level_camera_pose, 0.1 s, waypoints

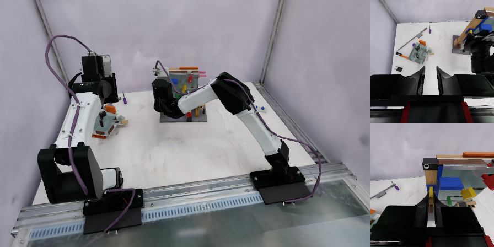R -102 552 930, -3 0 100, 100 0 3, 9. L -284 459 721, -12 44 89, 99 0 13, 30. Camera 727, 0 63 77, 100 0 0
R475638483497500600600500503009 L429615430488544589599500513030

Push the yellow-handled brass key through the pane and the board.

R475638482500501600599484500000
